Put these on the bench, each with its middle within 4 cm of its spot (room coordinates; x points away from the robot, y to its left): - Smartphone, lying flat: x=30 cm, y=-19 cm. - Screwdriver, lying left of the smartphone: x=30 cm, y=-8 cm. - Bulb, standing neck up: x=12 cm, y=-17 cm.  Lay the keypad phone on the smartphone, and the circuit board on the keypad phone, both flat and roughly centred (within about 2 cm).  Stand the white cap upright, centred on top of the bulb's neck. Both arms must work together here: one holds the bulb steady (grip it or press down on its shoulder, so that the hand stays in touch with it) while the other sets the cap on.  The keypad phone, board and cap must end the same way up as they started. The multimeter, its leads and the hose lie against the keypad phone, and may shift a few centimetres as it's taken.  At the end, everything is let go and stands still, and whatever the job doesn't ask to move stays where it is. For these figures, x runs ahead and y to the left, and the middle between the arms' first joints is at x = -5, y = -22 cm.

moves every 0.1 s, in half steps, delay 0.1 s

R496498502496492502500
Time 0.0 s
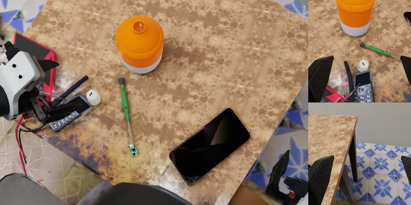C574 R571661271543535583588501453083e527648195 L470658305572556541553495415082e438640242

R492498502495486503500
R484498504487468505500
R476498506484456508500
R470506507478446509500
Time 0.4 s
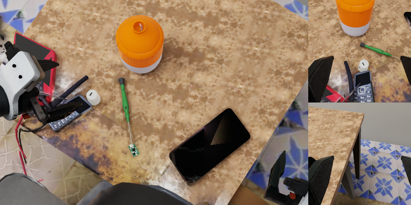C574 R569660272528541587595499469083e534647195 L470658305572556541553495415082e438640242

R467516506476442510500
R466524504472440507500
R468528503471442504500
R466526504471440501500
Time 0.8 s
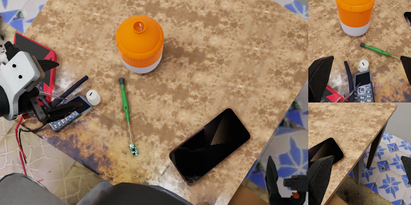C574 R562663274495554584600500506083e548642196 L470658305572556541553495415082e438640242

R468526503472440499500
R470524502473440496500
R472524503474442493500
R477522503475442490500
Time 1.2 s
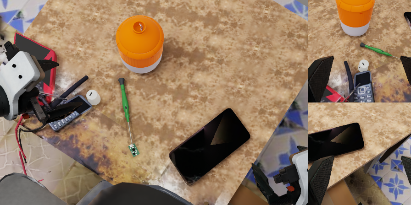C574 R555666275467567567590502543083e559636202 L470658305572556541553495415082e438640242

R479522502476442488500
R480520501478440484500
R481520503479440481500
R484516504483440480500
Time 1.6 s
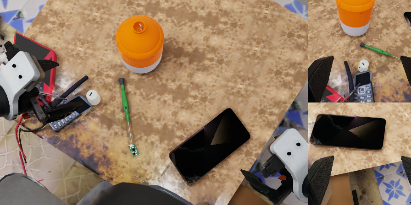C574 R549669276451577541567503574083e564631213 L470658305572556541553495415082e438640242

R483514506485440479500
R484512508488440477500
R483510511492440475500
R486508512494440476500
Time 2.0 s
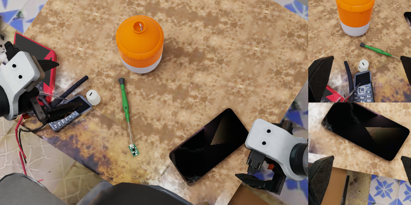C574 R544672277450585515534503594083e565627224 L470658305572556541553495415082e438640242

R487506514496440475500
R488504515499440476500
R487502518501440475500e485466559
R486504521503440476500e483464558
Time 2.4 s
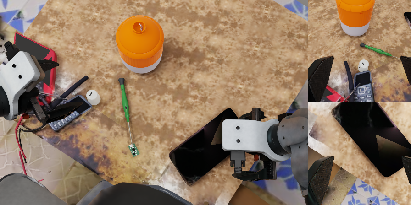C574 R540674278461592496495503600083e562624234 L470658305572556541553495415082e438640242

R485508519504442478500
R478514518508442480500
R485516523511442478500
R490514523513450482500
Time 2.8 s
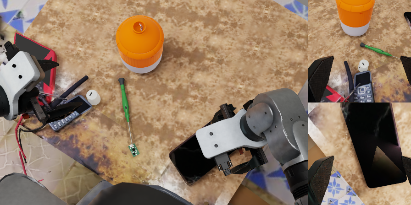C574 R535677279476596485458503591083e557621243 L470658305572556541553495415082e438640242

R494512523512458485500
R501508520511474490500
R504506521510486493500
R507498519507496496500e497484511
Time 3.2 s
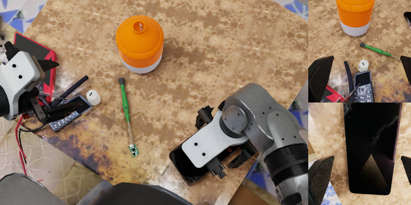C574 R533681281485598485439503579083e553621247 L470658305572556541553495415082e438640242

R506492517505500497500e498482510
R505490513
R505490513504506503500
R504488516505506502500
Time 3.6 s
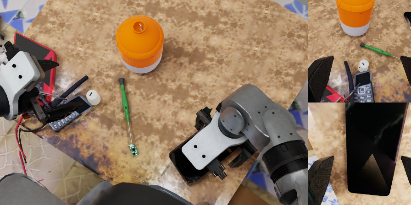C574 R534682281487598485437504578083e552620247 L470658305572556541553495415082e438640242

R504486516505506502500
R504486516504506500500
R506486517504506500500
R504488516504506500500
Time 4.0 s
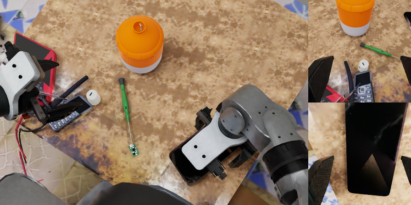C574 R534682281487598486438503578083e553620247 L470658305572556541553495415082e438640242

R504488516505506502500
R504486516505506502500
R504486516505506502500
R504488516505506502500
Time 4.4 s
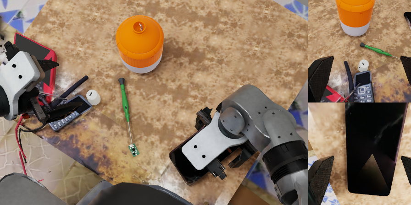C574 R534682281487598486438503578083e553620247 L470658305572556541553495415082e438640242

R504488516504506500500
R504488516504506500500
R508498525503506501500
R513508534504504503500
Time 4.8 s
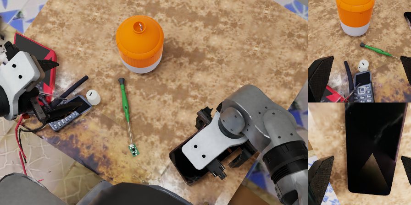C574 R534682281487598486438504578083e551620248 L470658305572556541553495415082e438640242

R516516532505506502500
R522518525506508499500
R518514518505506497500
R514512513503506496500
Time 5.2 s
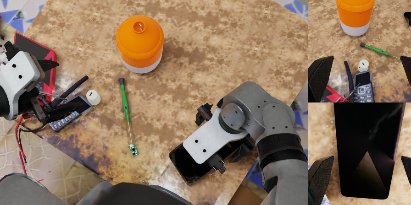C574 R534687284486598486438502578083e545621251 L470658305572556541553495415082e438640242

R514504511504504498500
R515500512504506498500
R516496514504504498460
R514494513503504496460
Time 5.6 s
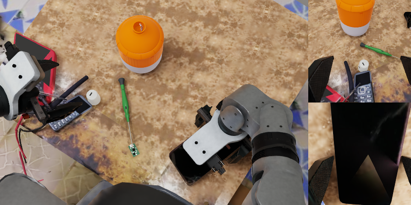C574 R534688284485598487438501579078e541622252 L470658305572556541553495415082e438640242

R513492511503504496460
R513492511503504496460
R513492511503504496460
R513492511503504496490
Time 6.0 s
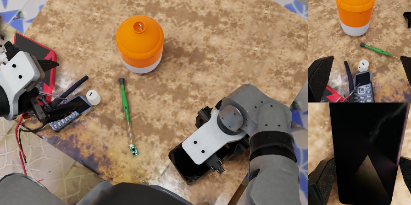C574 R534688284485598487438501579073e540622253 L470658305572556541553495415082e438640242

R513492511503504496490
R513492511503504496490
R510494511
R505496509
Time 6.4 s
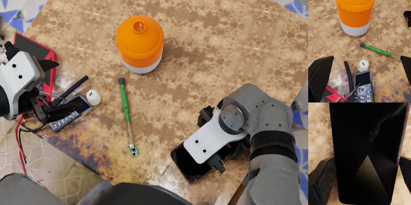C574 R535688284486598488439501579073e540622253 L470658305572556541553495415082e438640242

R501496506
R500496504
R500496504
R500496504
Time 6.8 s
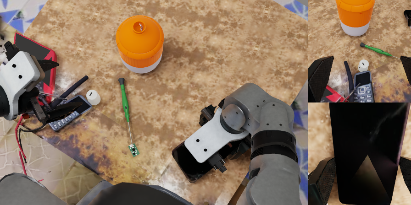C574 R536688285487598488439501580073e540622253 L470658305572556541553495415082e438640242

R500496504
R500496504
R500498504
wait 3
R498484501 L507488505500502500468
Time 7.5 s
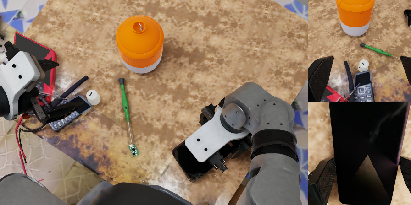C574 R536688285487598488439501579073e540621253 L470658305572556541553495415082e438640243

R500470504496500502490 L514478511502504499468
R497472499501500502490 L514478511502504499481
R499470498503518501490e581496465 L534472527504510498500
R501466497503534501490e596496455 L554466544504516498500
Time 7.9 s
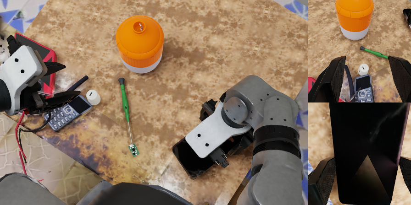C574 R536684286486598488440502580073e541620253 L472655307573556540551495414051e438640247

R496466500504552498490 L579460563505524497500
R464476509504558507490 L586466566503524496500
R481488507500568504490 L589468569503526496500
R496490509499572503490 L588472570501526497500
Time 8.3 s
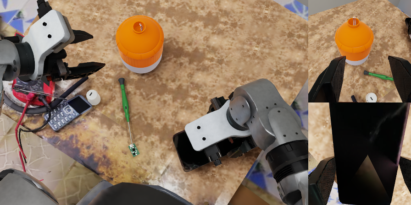C574 R537680286485599493470502596073e553620247 L487647319580552531536499407051e440639265

R495490512502570504490 L572494557499522498500
R497492511502570504490 L558516547499518498500
R500492513504570503490 L534528527500510500500
R501492515504572503490 L518522518503506501500
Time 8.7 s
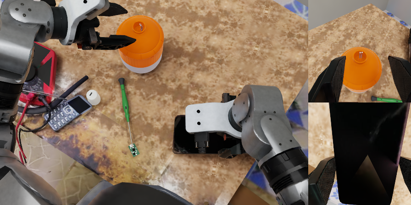C574 R537680287484599499511503599073e554622245 L498648328584550520525497403051e445636277

R498492517504570503490 L506508508
R498494517502570504490 L505496506
R500496518501570502490 L505490506
R504496516501570502490 L505490506
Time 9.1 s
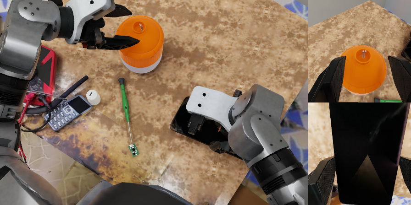C574 R536679289485599505545502589073e552624246 L498650328584551519524497403051e446637278

R508498516503572501490 L505490506
R510498515503572501490 L505488506
R509500518501572502490 L505488506
R509502518501572502490 L505488506
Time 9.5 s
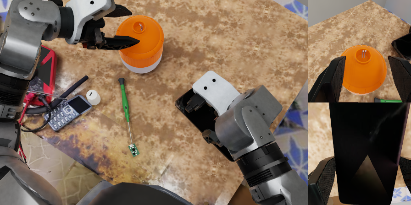C574 R536679292489599512580502560073e546626248 L498650328584551519524497403051e446637278

R515510517500572500490 L505488506
R517514516501570497490 L505488506
R517522511499560498490 L503492505
R518526509499550498490 L501496502
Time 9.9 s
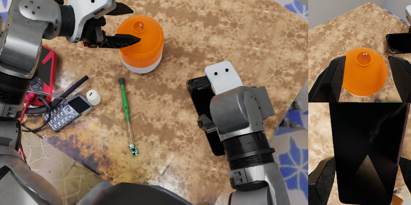C574 R537682295494599514597503524073e538626251 L499649328584550520524498403051e447637278

R513526507501530497490 L499498503
R510528506501514497490
R505522506
R505516506
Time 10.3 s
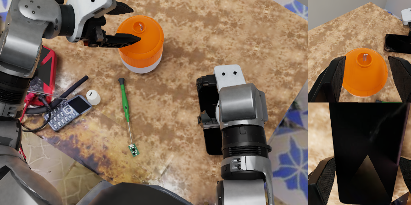C574 R538687295496599514599502510073e535624253 L499649329584550520524498403051e447637278

R501510506
R501506506
R500504504503498496514
R499502503503498496510
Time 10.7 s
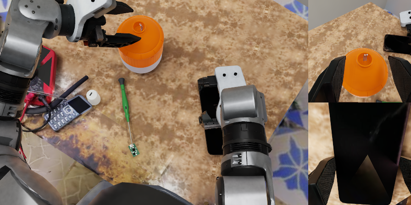C574 R539688296497599515599502510073e534623254 L499649329584550520524498403051e447637278

R501502502502498499508
hold
hold
hold
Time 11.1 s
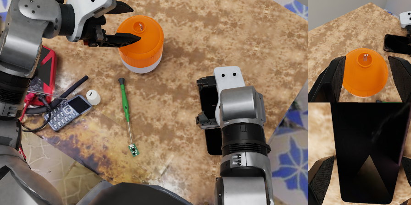C574 R538688296496599515599502510081e534623254 L499649329584550520524499403051e447636278

hold
hold
hold
hold
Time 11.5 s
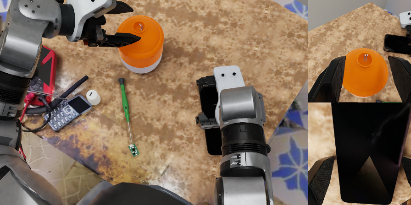C574 R538688296497599516599502511081e534623254 L499649329584550520524499403051e447636278

hold
hold
R500482500 L511508503
R500464500 L522518507
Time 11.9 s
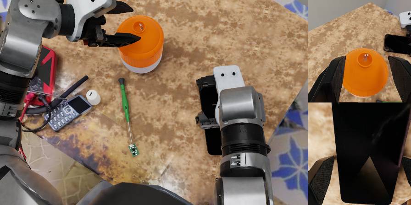C574 R538688296496599516599502511081e535624253 L499649329584550520524499403051e447637278

R508436494508492498500 L522530504
R513418486516486501500 L516536501
R520428474533470503489 L508530498
R518444468546458506489e552576404 L504524498
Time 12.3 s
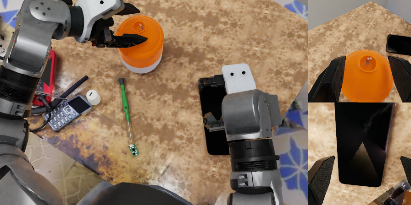C574 R541678293492597522598504519077e541631245 L501654330584550521525499403051e449638279

R520452460556454509493e551572381 L503518496
R517444464560450512500 L503518496
R513430455562454520500 L503512496498500501460
R505422448561456527500 L503508496498500501460
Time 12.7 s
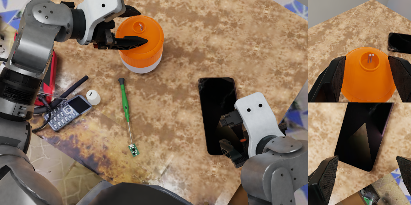C574 R545673283475586545589503545071e548642224 L502655330584550521524499403037e450638278

R495404433561460532500 L502506495498500501463
R494392422560466534500 L501510493496500502479
R493406420555472532500e496494396 L501510493496500502481
R493426425549476529500e493488407 L501510493496500500482
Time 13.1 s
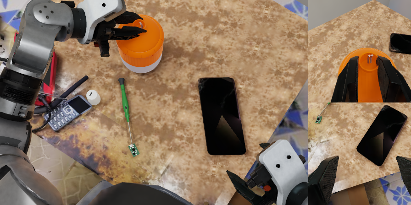C574 R542661271450564558578505562071e548645207 L502655331584550522525501403019e450638278

R495456446533482521500 L501510493496500500482
R497474472526490516500 L501510493
R504492487511498508500 L501510493
R505498493505502504500e502492483 L501510493
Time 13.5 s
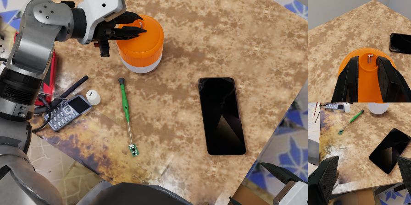C574 R541654263437545563571501571071e547643197 L502655331584550522525501403019e450639278

R506496495e507492487 L501510493
R504498495 L499510494
R504498498 L500508496
R505500497 L500508496
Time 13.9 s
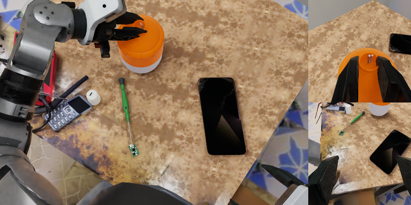C574 R541654262436545563571501571071e547643196 L502655331584549522525501403019e450639278

R505500497 L500508496
R505500497 L500508496
R505500497 L500508496
R505500497 L500508496
R505500497 L500508496
R504500498 L500508496
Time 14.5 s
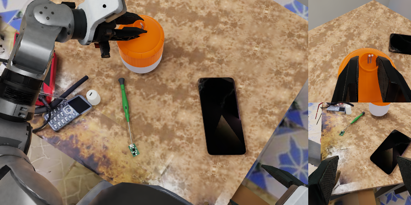C574 R541654262436544563571501570071e547643195 L502655331584549522525501403019e450639278

L500508496
L498508496
L498508496
L498490496
L498474496
L506464472498510501490
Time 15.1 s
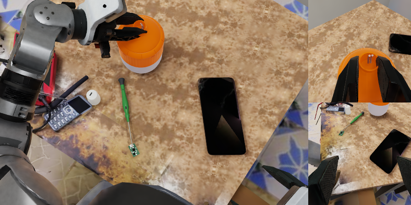C574 R541654262437544564571501570071e547643195 L502655330583551522526499403019e449639278

L516456452504520498490
L526460428509530495490
L528470418511534495490
L531480412511538495490
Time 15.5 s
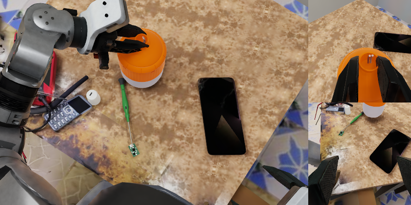C574 R541654262437544564572501570071e547643195 L504652319585552510513497401019e447639276

L534482408510540493490
L534482408510540493490
L533482407510540493490
L533482407510540493490
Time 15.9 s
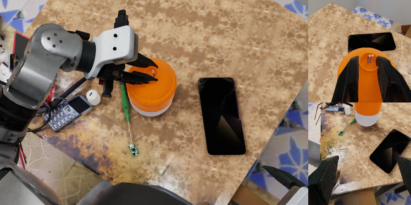C574 R541654262437544564572501570071e547643195 L508652303586550492492498400019e445640271

L532482405508540494490
L531480403508540494490e490494498
L529480404505542493490e491492505
L528482402505542493490
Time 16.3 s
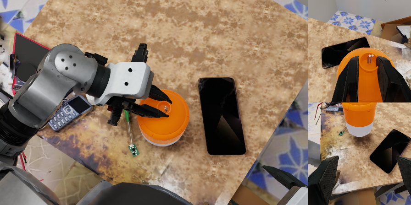C574 R541654262437544564572501570071e547643195 L513650287583549474469500405019e444640270

L528482402504542491490
L526492410505538493490
L525502417504534494490
L517514446504522495490
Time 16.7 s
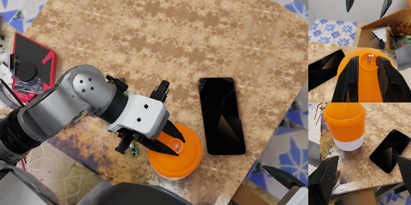C574 R541654262437544564572501570071e547643195 L516649273577547458452501412019e444640270

L510520472506514495490
L505518493504506495490
L504514500504504495490
L504506500504502495490
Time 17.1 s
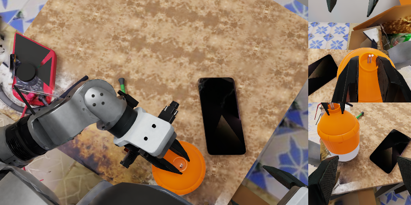C574 R541654262437544564572501570071e547643195 L517654268574548453445502416018e445641269

L504504500504502495490
L504500500503502496538
L504496500502502495538
L503496501503500496529
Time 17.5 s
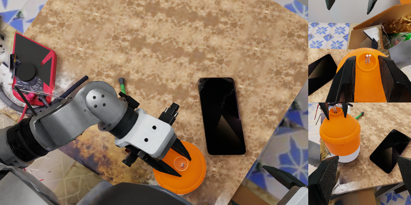C574 R541654262437544564572501570071e547643195 L518655268574547453445502416046e445641268

L503494501503502496509
L503496501
L503494501
L503496501
L503494501
L503494501
L503494501
L503494501
L503494501
L503496501
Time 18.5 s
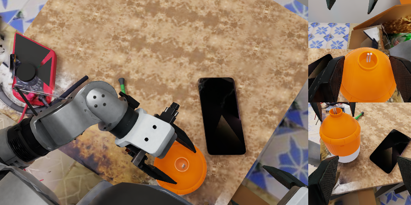C574 R541654262437544564572501570071e547643195 L518655268575547453445503416054e445641268

hold
hold
hold
hold
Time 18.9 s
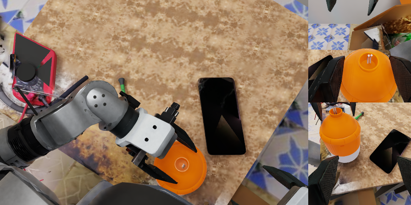C574 R541654262437544564572501570071e547643195 L518654268575547453445504417054e445641269

L496484502
L493470504
L479458515505504506500
L465458527511508512500
L450498539522516529478
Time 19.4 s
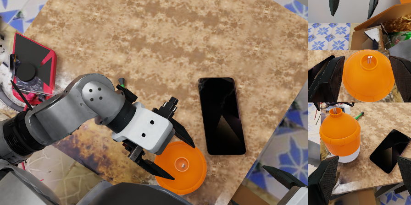C574 R541654262437544564572501570071e547643195 L515649271572552453442506418054e444637273

L445536542529522539478e476434550
L443564547536526544487e480430549
L445570546538528543500
L453564549538530539500
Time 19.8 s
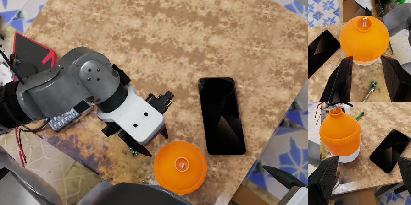C574 R541654262437544564572501570071e547643195 L506655277551573455430505428033e441629281

L455560552541532540500
L457554556544534538500e517458536
L458550558546534537500e517460534
L460544559546536533500
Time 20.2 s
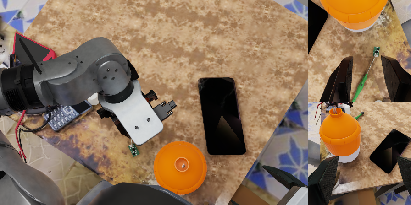C574 R541654262437544564572501570071e547643195 L498665287521594472414504449033e444622287

L468542557544536529500
L469540563549536526500
L472542564550536524500e514488513
L477542557545532517500e510490511
